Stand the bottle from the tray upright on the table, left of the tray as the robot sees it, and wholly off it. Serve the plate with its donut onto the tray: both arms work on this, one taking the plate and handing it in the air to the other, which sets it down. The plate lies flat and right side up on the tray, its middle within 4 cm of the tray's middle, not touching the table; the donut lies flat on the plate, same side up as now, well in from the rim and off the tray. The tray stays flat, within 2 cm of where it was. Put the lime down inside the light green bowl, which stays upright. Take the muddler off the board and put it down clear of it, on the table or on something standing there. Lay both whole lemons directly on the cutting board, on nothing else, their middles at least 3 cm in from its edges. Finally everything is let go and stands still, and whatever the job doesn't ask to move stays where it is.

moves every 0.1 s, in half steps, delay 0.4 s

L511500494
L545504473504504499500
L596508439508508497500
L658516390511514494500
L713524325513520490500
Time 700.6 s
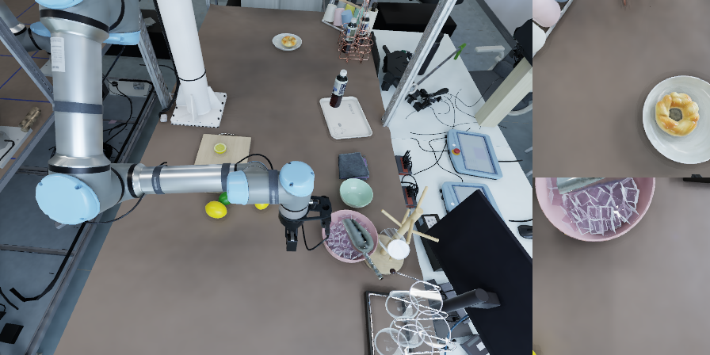C555 R509705337503600499497499400088 L524691736521598496470503405088

L679520344509516491500
L704528282508520487500
L648522327505514491500
L675532250502520488500
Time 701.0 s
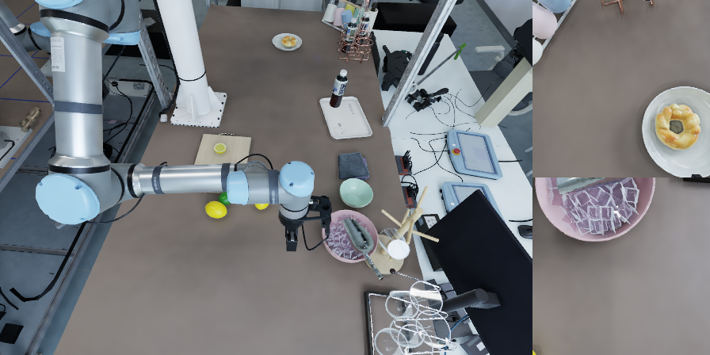C555 R509705337503600499497499400088 L534692730522598498467506406088

L630524301501514490500
L651534209498520486500
L613526267498514488500
L621532171492518485500
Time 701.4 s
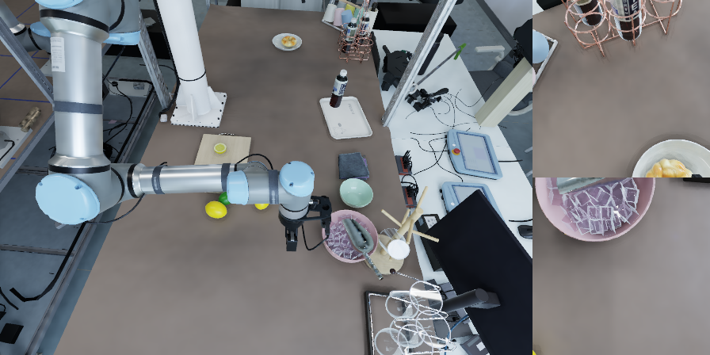C555 R509705337503600499497499400088 L557695708526596500460511409088

L587524239492514489500
L560518301495510491500
L556520221488514490500
L538516280491510491500
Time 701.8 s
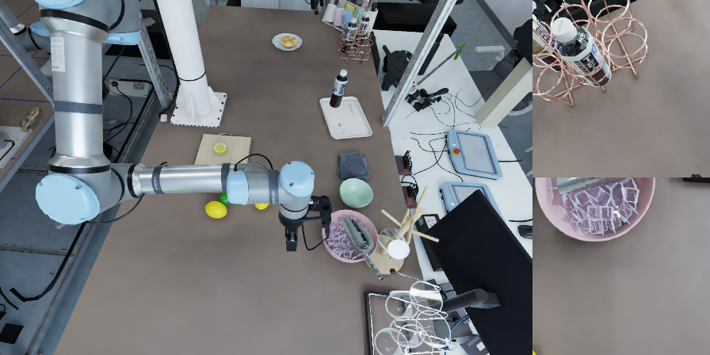C555 R509705337503600499497499400088 L574698679531595498455513412088

L534518171484514488500
L522514236487512492500
L513510298489508494500
L497506236485510492500
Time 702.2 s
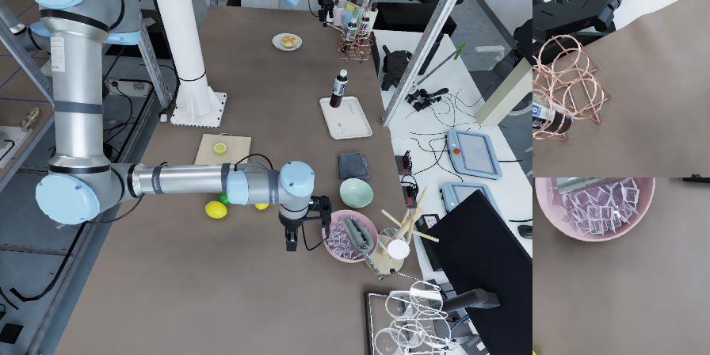C555 R509705337503600499497499400088 L584701649535593493450513414088

L494504295487508496500
L476500216481510495500
L477498277485508496500
L462492241481508495500
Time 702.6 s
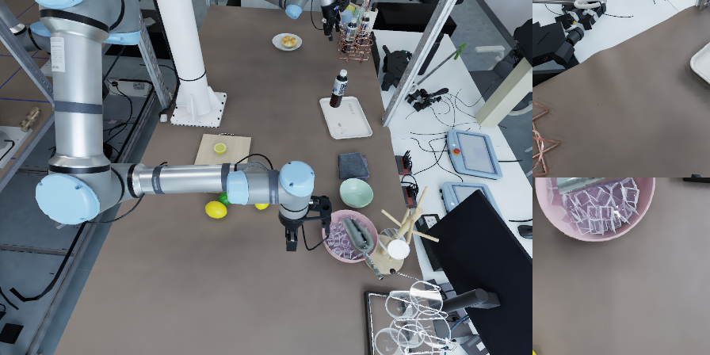C555 R509705337503600499497499400088 L587703618538591487447510416088

L452488246479508495500
L459490302483506496500
L462490340486506498500
L475492399492504499500
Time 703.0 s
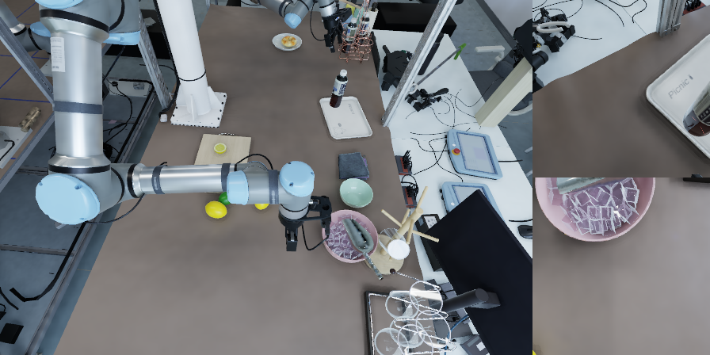C555 R509705337503600499497499400088 L586703589540590480444506417088

L485494440
L491496465
L495498482
L497500490
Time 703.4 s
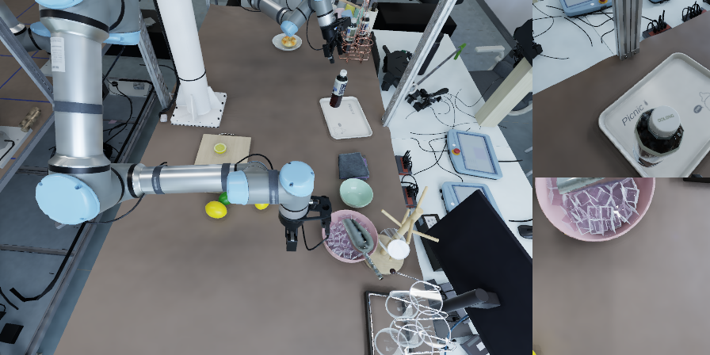C555 R509705337503600499497499400088 L581702564540587472442501419088

L497500494
hold
hold
hold
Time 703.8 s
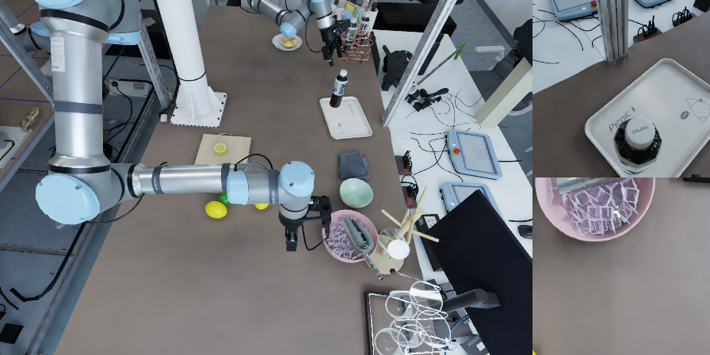C555 R509705337503600499497499400088 L580702559540587471441500419088

hold
hold
L506510497
L511518490
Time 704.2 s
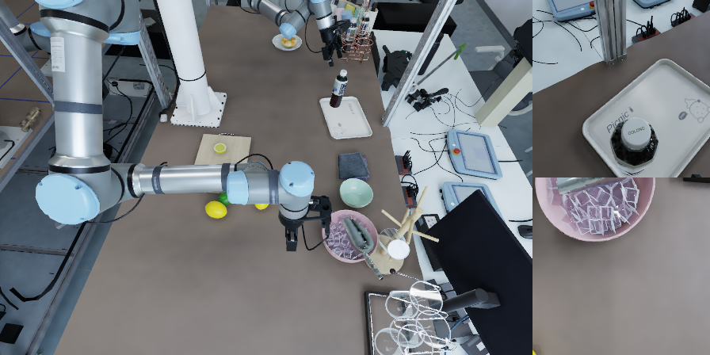C555 R509705337503600499497499400088 L580702558540587471441500419088

L516528486
L519532479
L519536477
L521538475
L521538475
L521538475
L519540477
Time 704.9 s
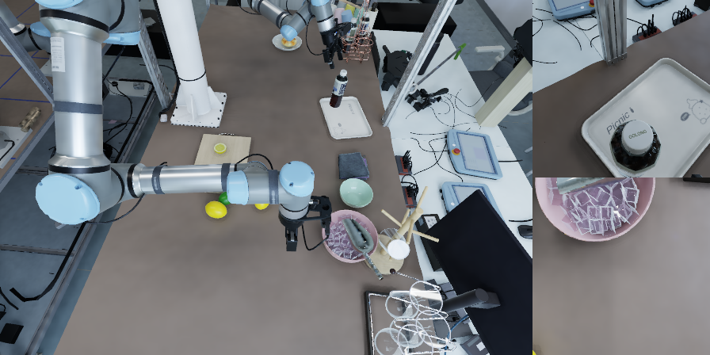C555 R509705337503600499497499400088 L581704557540587471441500419088

L519540479
L519540479
L519540481
L519542481
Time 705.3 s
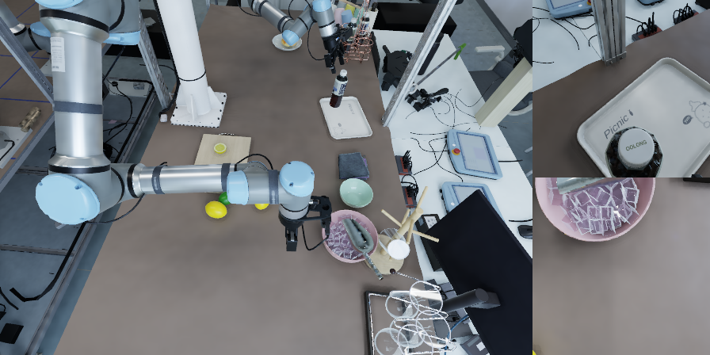C555 R509705337503600499497499400088 L584709554540587471441500419088

L519542481
L518536483
L516532486
L510520488500500500460
